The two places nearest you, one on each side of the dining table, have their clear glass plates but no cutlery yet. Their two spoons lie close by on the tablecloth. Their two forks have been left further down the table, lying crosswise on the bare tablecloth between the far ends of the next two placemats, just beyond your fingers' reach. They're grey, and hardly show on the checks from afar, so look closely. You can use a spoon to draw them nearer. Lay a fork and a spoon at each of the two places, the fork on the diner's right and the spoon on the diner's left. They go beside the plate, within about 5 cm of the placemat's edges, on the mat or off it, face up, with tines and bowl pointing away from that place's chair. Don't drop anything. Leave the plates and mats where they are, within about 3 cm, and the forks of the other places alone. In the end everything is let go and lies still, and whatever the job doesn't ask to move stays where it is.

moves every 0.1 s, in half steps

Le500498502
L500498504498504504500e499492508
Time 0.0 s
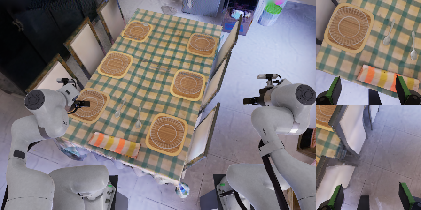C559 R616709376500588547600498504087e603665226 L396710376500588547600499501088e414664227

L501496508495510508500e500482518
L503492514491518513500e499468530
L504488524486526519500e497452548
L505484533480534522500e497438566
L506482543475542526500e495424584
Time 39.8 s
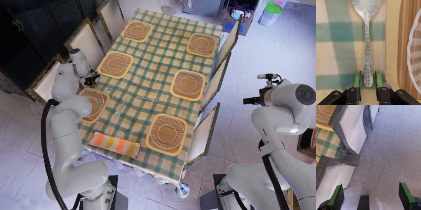C559 R616709376500588547600498504087e603665226 L372805476509600496460500408026e387706364

L500432500
L534412497500496502500
L569398493500494502500
L612410485500494504511
L635430474498494504511
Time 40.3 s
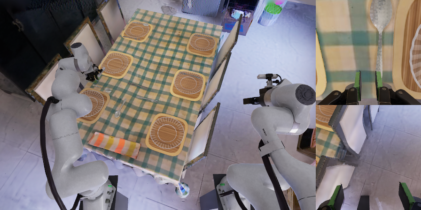C559 R616709376500588547600498504087e603665226 L381793479508600498461501408031e391700364

L646450467497496506518
L644466466497496506508
L638476466497494506514
L634480467500494504507
L632482471500494504509
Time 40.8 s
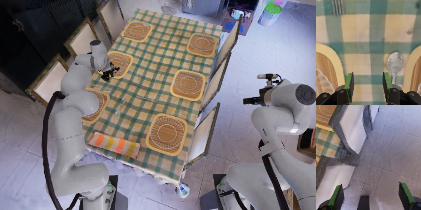C559 R616709376500588547600498504087e603665226 L410789477506600497463500407050e402691363

L632484471502494504500
L631486473502494504500
L631488475502494504500
L631492475502494504500
L631494479501494506500
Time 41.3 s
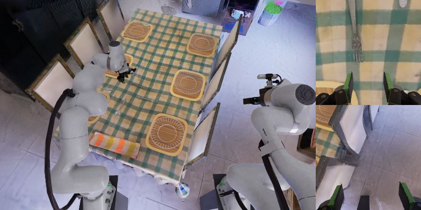C559 R616709376500588547600498504087e603665226 L438790475504600498464500407053e412690363

L627502481501494506500
L624508487501494506500
L603520492502494504500
L587530499502494504500
L548524505
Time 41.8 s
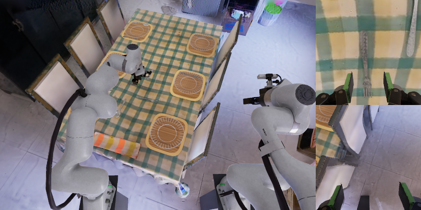C559 R616709376500588547600498504087e603665226 L461793472501600499465499406053e423692363

L517514508
L495500510
L487492507
L487488505
L492488501
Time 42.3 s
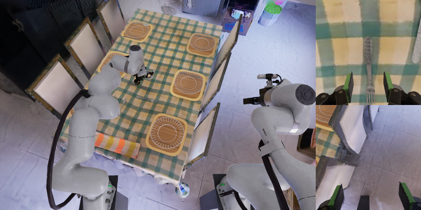C559 R616709376500588547600498504087e603665226 L463795473501600499466500406053e424695364

L492490499
L492490499
L492492497
L492492497
L492492497
L492492497
L492492497
L494492497
L496492498
L498492498
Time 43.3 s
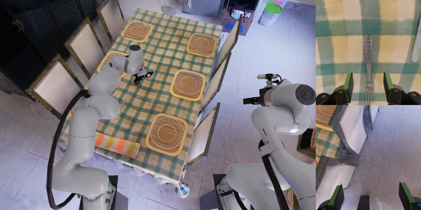C559 R616709376500588547600498504087e603665226 L462795473501600499467499406053e424695364

L500492498
L500492498
L500494498
L500494498
L500494496
L500494496
L500494496
L500494496
L500494496
L500500498
L500506500
L498512500
L498518502
L500524504
L502528504
L501528506
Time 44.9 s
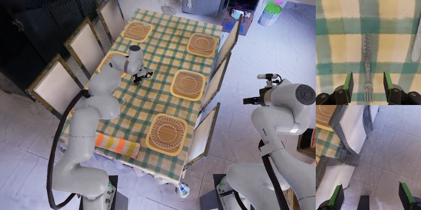C559 R616709376500588547600498504087e603665226 L461796472500600498467498406053e424696364

L503528508
L505528511
L505528511
L507530513
L507530513
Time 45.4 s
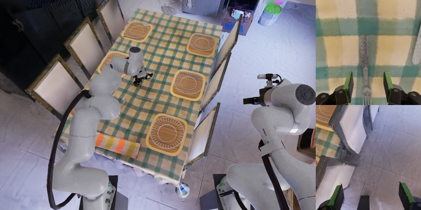C559 R616709376500588547600498504087e603665226 L461800472500600497467497405053e425698365

L507528515
L507528515
L505528515
L505526515
L505526515
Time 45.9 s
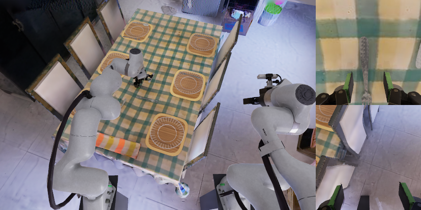C559 R616709376500588547600498504087e603665226 L461803472500600497468497405053e425700365

L505526515
L505524515
L505524515
L505524515
L505524515
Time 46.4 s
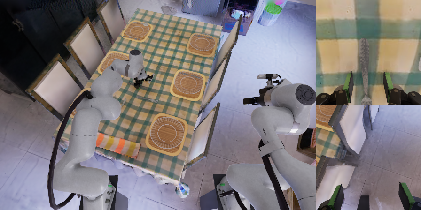C559 R616709376500588547600498504087e603665226 L461805472500600497468497405053e425701365

L507524515
L505524515
L505524515
L505524515
L505528515
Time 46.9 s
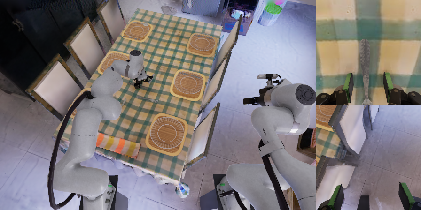C559 R616709376500588547600498504087e603665226 L461806472500600497468497405053e425702365

L505532513
L505536513
L503538510
L500500500500500500500
hold
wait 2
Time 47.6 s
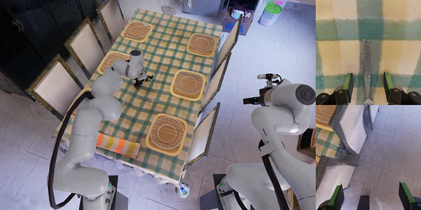C559 R616709376500588547600498504087e603665226 L461806472500600498468498405053e425702366

L500500500500500500460
L500498500500500500460
L500498500500500500460
L500502496500500500464
L500504496498500500480
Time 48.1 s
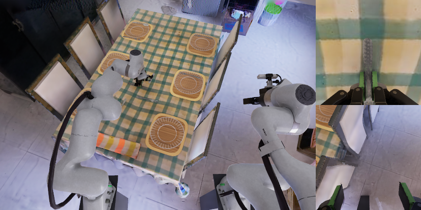C559 R616709376500588547600498504087e603665226 L461806473500600498468498405012e425702365

L500504496498500500488
L500504496498500500489
L500504496500500500489
L500504498500500500489
L500504498
L500504498
L500504498
L500504498
L500504498
L500504498
L500504498
L500504498
L500504498
L500504498
L500504498
L507476493
L511448489
L536424465
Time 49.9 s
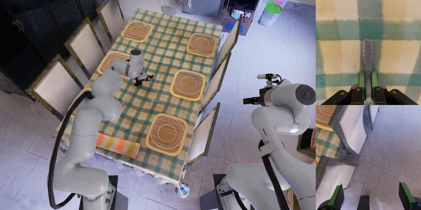C559 R616709376500588547600498504087e603665226 L462804472500600498468498405012e426700365

L560404444
L574410427
L574424421
L566442424500502500490
L562456428
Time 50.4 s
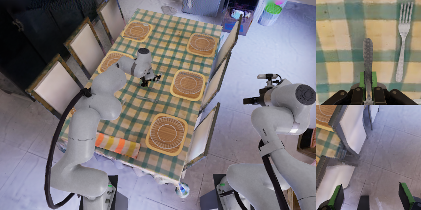C559 R616709376500588547600498504087e603665226 L475793462499600497468497405012e429688360

L561464430
L563466432
L565468432502502496490
L567468432
L565470434
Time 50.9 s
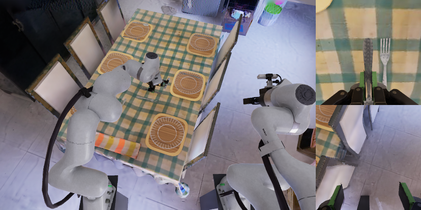C559 R616709376500588547600498504087e603665226 L489790449500600497467497406012e432679355

L565472434
L567474434
L567476436
L569478437
L569480437
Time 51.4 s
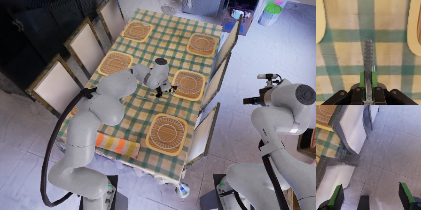C559 R616709376500588547600498504087e603665226 L502789436500600497467497406012e436674350

L567482438504502498490
L566486440
L568490441
L566492442
L568498443
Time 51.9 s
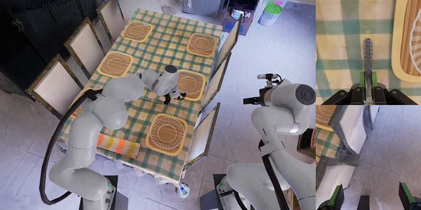C559 R616709376500588547600498504087e603665226 L515791423499600497466497406012e441673347

L568504445
L566508446
L557520458
L547528469504502496490
L538534482
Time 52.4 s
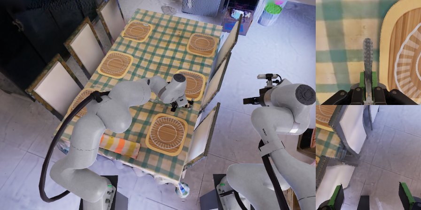C559 R616709376500588547600498504087e603665226 L525795412499600498466498406012e446673344

L531532491
L522520500
L517516508
L513514513
L513514515
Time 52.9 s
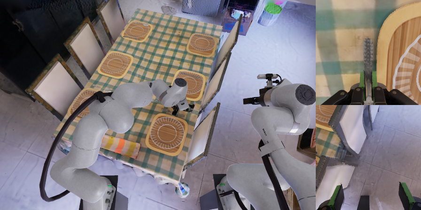C559 R616709376500588547600498504087e603665226 L527801410499600498465498406012e448676345

L513510515
L513508515
L513506515
L512506517
L512506517
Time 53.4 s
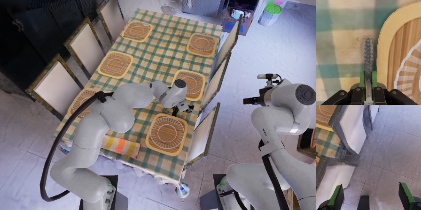C559 R616709376500588547600498504087e603665226 L527803410500600498465498406012e448677346

L512506517
L514506516
L514502516
L514498518
L514496518
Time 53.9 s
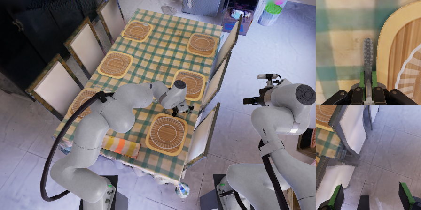C559 R616709376500588547600498504087e603665226 L527805410500600498465498406012e448678346

L514494518
L514494518
L514494518
L512494517
L511496513
L507500509
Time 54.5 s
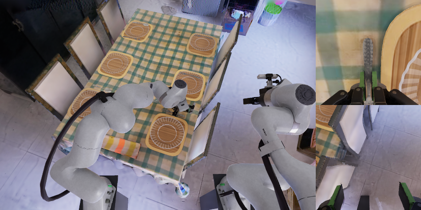C559 R616709376500588547600498504087e603665226 L528804411501600499465500406012e449678346

L504502504
L502502504
L502502504
L502500504
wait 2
L502500502500500500514
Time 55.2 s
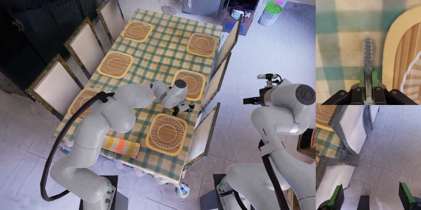C559 R616709376500588547600498504087e603665226 L528804412501600499465500406012e449678346

L502500502500500502514
L500500500500500502514
L500500500498500502507
hold
hold
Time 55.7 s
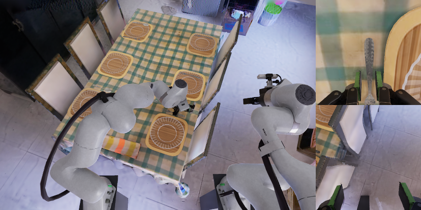C559 R616709376500588547600498504087e603665226 L529804412501600500465500406026e449679347

L496500498
L496500496
L498500496
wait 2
L498468496
L498438498
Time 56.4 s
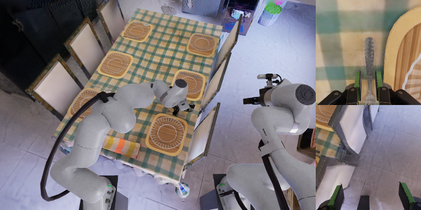C559 R616709376500588547600498504087e603665226 L529803413500600500466500406026e449678346

L471414511500500500505
L441398522498500500505
L404410534496500498515
L375430542494500497511
L361456540492502495519
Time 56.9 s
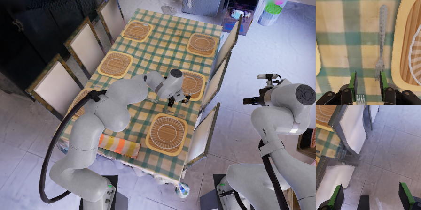C559 R616709376500588547600498504087e603665226 L517790424498600502467502405040e443672345

L360474536492502495510
L364486532492502495512
L370490533494502495500
L376494536495502493500
L376496538497502494500
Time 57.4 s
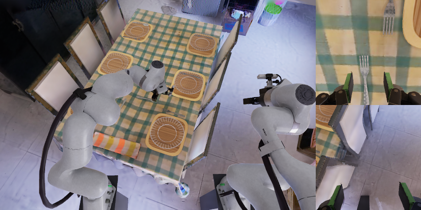C559 R616709376500588547600498504087e603665226 L491789436497600500469500405053e432669348

L379502540497502494500
L381508540497502494500
L400522532497504492500
L419534526497504492500
L457532512497504492500
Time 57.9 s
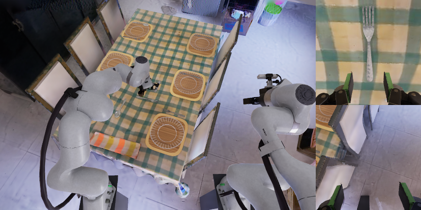C559 R616709376500588547600498504087e603665226 L469792446497600500469499405053e424670351

L484522500497502492500
L505510494499504492500
L511500493499504492500
L509496493499504492500
L509498493499504494500
L509498493499504494500
L509498493499504494500
L509498493499504494500
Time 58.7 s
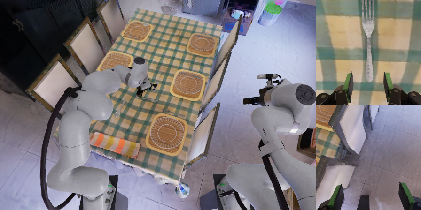C559 R616709376500588547600498504087e603665226 L468794446497600500469499405053e423671352

L509498493499504494500
L507498493499502494500
L505498492
L501498492
L499498492
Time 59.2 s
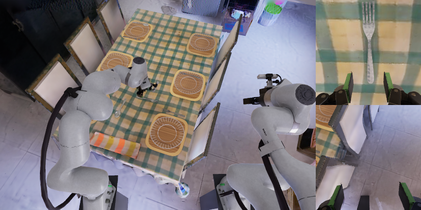C559 R616709376500588547600498504087e603665226 L469794446500600499468499405053e423671352

L499498492
L499498492
L499498492
L497498492
L497498494
L497496494
L496496496
L496494496
L496494496
L496494496
L496494496
L496500498
L496506498
L496512500
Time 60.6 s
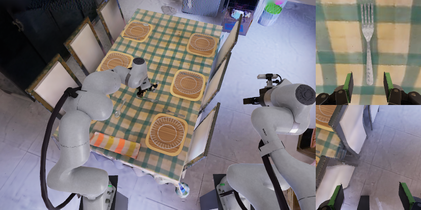C559 R616709376500588547600498504087e603665226 L469795446500600499468499405053e423671352

L496518500
L496520504
L495524506
L495524508
L495528510
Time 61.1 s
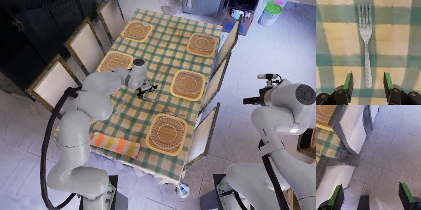C559 R616709376500588547600498504087e603665226 L469796445501600499468499405053e423672352

L495530510
L495532510
L495532510
L495532510
L495528512
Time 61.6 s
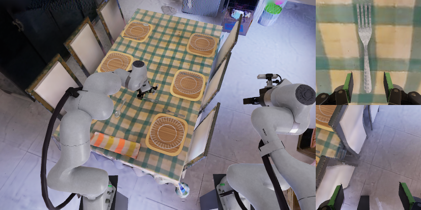C559 R616709376500588547600498504087e603665226 L469800444501600499468499405053e423673354

L495528512
L495528512
L497528512
L497528514
L497526514
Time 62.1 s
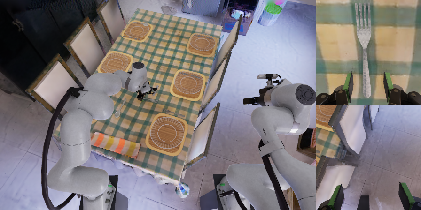C559 R616709376500588547600498504087e603665226 L469803444502600498468499405053e423675354

L497526514
L496526516
L496526516
L496526516
L496524516
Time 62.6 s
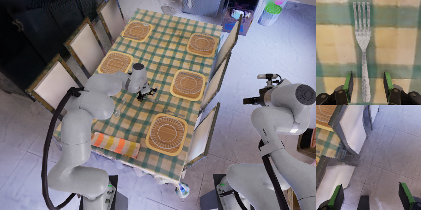C559 R616709376500588547600498504087e603665226 L469805444502600498468499405053e423676355

L496524518
L496524518
L496526518
L496526518
L496530518
L496534518
L496538516
L496540516
L500500500500500500500
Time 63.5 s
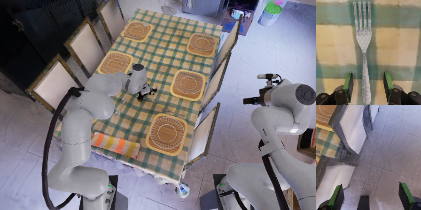C559 R616709376500588547600498504087e603665226 L469806444502600498469499405053e423676355

hold
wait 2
L500500500500500500460
L500498500500500500460
L500498500500500500460
L499498494498500500464
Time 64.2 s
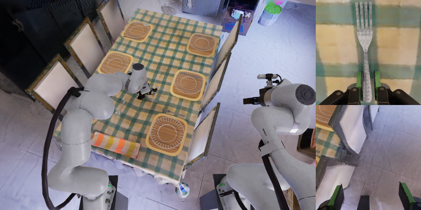C559 R616709376500588547600498504087e603665226 L469805444503600499469500405017e423676355

L497500494498500500480
L498500496498500500487
L498500496498500500489
L498500496498500500489
L498500496498500500489
L498500496
L498500496
L498500496
L498500496
L498500496
L489472493
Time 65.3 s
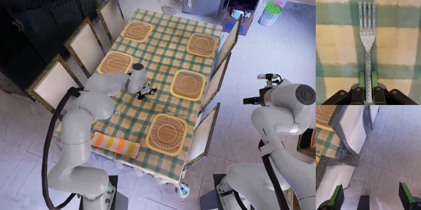C559 R616709376500588547600498504087e603665226 L469805444503600498469499405012e423675355

L481444490
L458430482
L436428475502502502490
L423436466
L416448461
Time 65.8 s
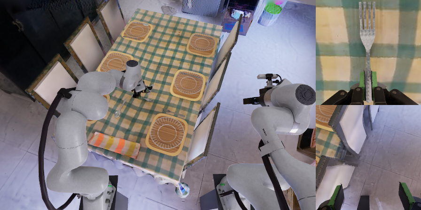C559 R616709376500588547600498504087e603665226 L460796441502600497468498405012e418668350

L416458459502502500490
L416464459
L417470463504502500490
L417472465506502501490
L417472465506502501490
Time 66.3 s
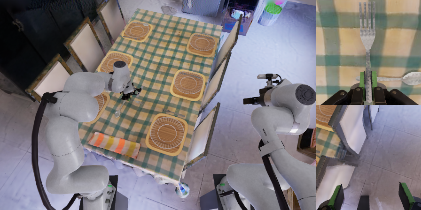C559 R616709376500588547600498504087e603665226 L443791433501600496467497406012e412659342

L417474467506502499490
L417474467506502499490
L415476469506502499490
L444480480506502501490
L444480482506500501490
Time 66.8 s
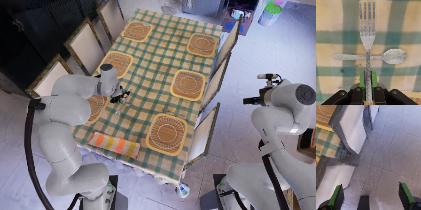C559 R616709376500588547600498504087e603665226 L426788426502600496466496406012e407653335

L442482482506500501490
L430482479508502501490
L416482475508502501490
L410482473508502501490
L408480473506500501490
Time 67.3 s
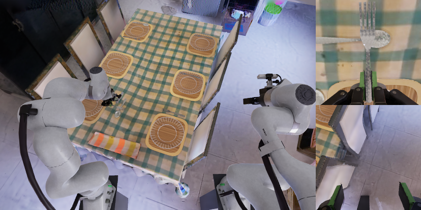C559 R616709376500588547600498504087e603665226 L412788420502600496465497407012e404650330

L435482485506500501490
L437484488508500501490
L433486487508502503490
L419486482508502503490
L408488479508500503490
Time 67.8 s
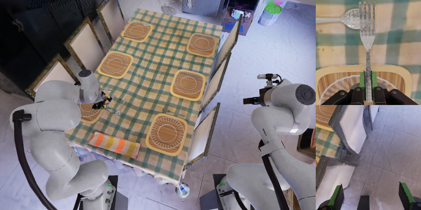C559 R616709376500588547600498504087e603665226 L399787414502600496464497407012e401647325

L404488476508500503490
L404488476508500503490
L435488487506500503490
L437488490506502503490
L433490489506502503490
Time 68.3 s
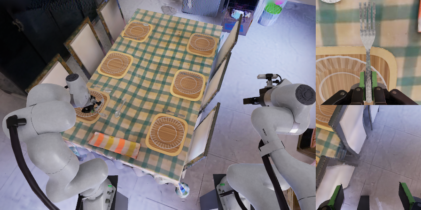C559 R616709376500588547600498504087e603665226 L384788408502600496463497407012e398646322

L419492486508502503490
L435492491508500503490
L429494489508500503490
L427496487506500503490
L415498483506502503490
